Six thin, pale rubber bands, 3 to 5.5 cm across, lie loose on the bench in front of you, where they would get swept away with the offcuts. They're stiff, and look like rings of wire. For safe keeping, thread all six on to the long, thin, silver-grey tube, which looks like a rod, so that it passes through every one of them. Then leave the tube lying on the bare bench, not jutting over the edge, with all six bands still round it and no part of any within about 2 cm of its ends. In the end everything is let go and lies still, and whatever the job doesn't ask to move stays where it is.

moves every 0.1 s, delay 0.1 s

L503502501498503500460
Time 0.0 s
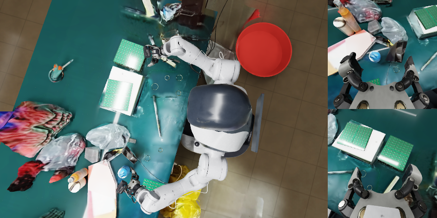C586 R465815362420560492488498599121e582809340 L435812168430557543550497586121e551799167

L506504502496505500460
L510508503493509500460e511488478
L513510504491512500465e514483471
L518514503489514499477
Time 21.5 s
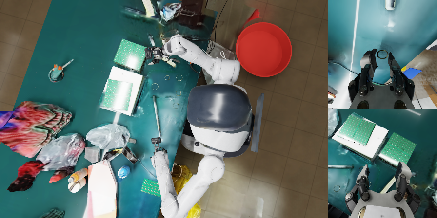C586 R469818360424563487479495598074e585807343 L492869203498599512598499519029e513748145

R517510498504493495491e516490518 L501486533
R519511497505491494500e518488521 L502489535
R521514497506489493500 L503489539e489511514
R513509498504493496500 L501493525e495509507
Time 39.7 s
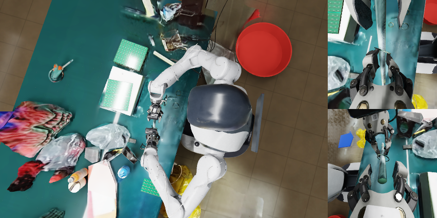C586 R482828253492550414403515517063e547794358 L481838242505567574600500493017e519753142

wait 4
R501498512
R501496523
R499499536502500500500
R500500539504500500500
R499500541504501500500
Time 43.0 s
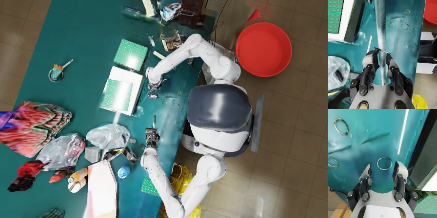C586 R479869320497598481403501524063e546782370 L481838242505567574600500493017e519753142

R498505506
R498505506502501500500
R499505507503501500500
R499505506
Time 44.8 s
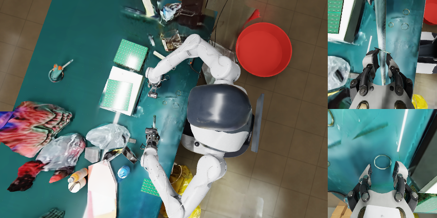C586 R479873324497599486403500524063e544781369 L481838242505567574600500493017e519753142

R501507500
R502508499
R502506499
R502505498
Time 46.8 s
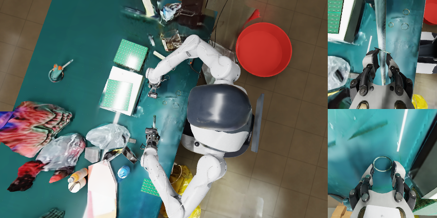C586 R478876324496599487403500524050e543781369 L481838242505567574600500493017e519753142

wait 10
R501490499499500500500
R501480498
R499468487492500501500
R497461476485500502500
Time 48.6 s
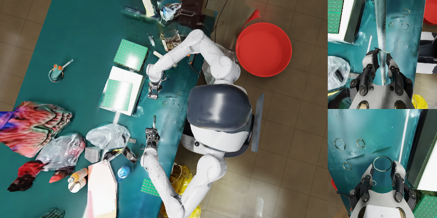C586 R480857309496591459403506523050e547777375 L481838242505567574600500493017e519753142

R502461466481500502500
R502460465481500502500
R503459464481500502500
R502458462480500502500
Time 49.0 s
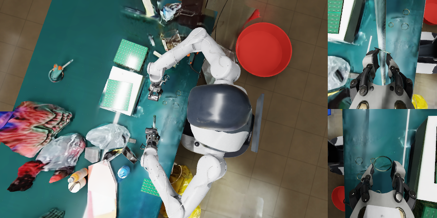C586 R482841295494577436403510521050e550776376 L481838242505567574600500493017e519753142

R502458460481500501500
R502459459483500501500
R500462457486500502500
R499467457489500502500
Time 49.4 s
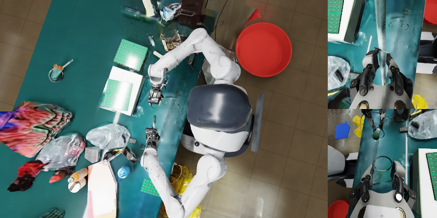C586 R482825279493558419403514519050e550777376 L481838242505567574600500493017e519753142

R499475466493499501500
R500481475495499501500
R498489488
R499494495
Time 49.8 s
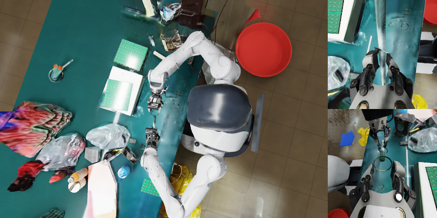C586 R483818267493551414403515517050e547780373 L481838242505567574600500493017e519753142

R499496498
R499496499
R499496499
R499497499
R499497499
R499498499
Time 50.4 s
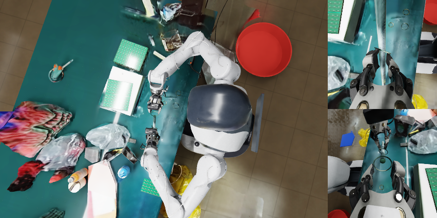C586 R483817267493550414403515517050e547780372 L481838242505567574600500493017e519753142

hold
hold
hold
R500509491
R500518482
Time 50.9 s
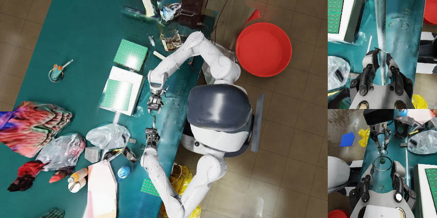C586 R482817266492550414402514517050e546780372 L481838242505567574600500493017e519753142

R503516485
R503513486
R500513486
R502514484
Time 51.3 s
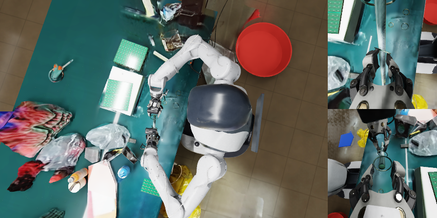C586 R482822260492550414402514517050e545783368 L481838242505567574600500493017e519753142

R501512487
R501510490
R501508492
R501507493
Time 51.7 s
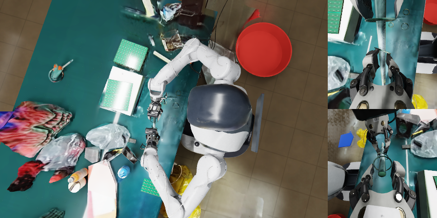C586 R482825256492550414402514517050e543786364 L481838242505567574600500493017e519753142

R501507494
R502507495
R502506495
R502506495
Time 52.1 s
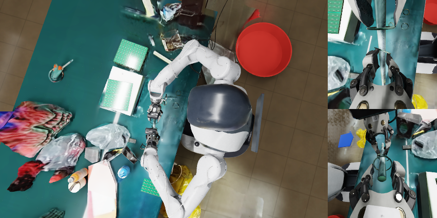C586 R482827253492550414402514517050e543787363 L481838242505567574600500493017e519753142

R501505497501500499514
R501504499501500499509
R501502500500500499505
hold
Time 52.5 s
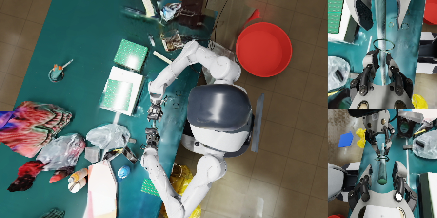C586 R482828252493550414403515517060e542788362 L481838242505567574600500493017e519753142

hold
hold
hold
hold
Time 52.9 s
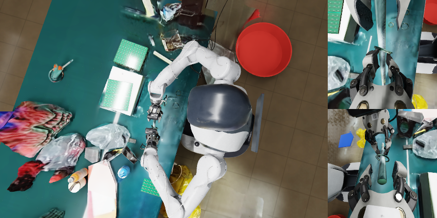C586 R482828252493550414403515517060e543787362 L481838242505567574600500493017e519753142

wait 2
R501498511
R502496523
R501496535
R501496538
R502496539502501501500
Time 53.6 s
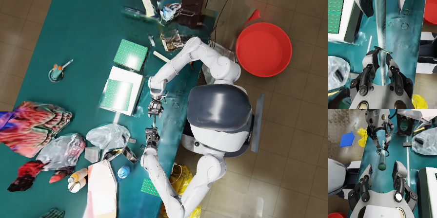C586 R483827261494550413403516516060e546785367 L481838242505567574600500493017e519753142

R508504536507501500500
R515511533511501499500
R517513529511500499500
R520518522513500500500
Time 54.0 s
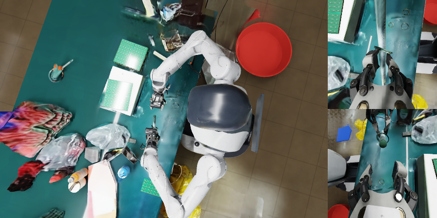C586 R487829274493558419403514518060e551780374 L481838242505567574600500493017e519753142

R523524517516500499500
R520518509512499499500
R519519508512500499500
R522524509515500499500
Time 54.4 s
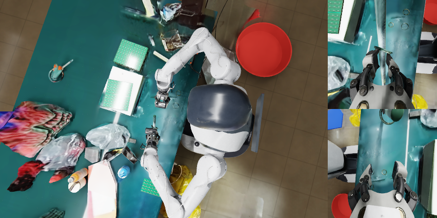C586 R494837280494572431403511521060e554777377 L481838242505567574600500493017e519753142

R521521506512499499500
R519520505511499499500
R521525507514500499500
R521523503512500499500e504512493
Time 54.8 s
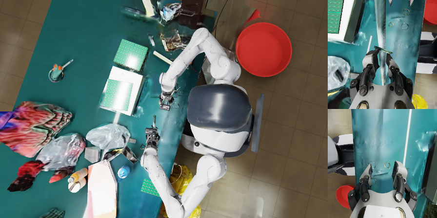C586 R502846284494584447403508523060e555778377 L481838242505567574600500493017e519753142

R521523501511499499500e504514491
R521526501513500499500
R522525500512499499500
R521524498510499499500
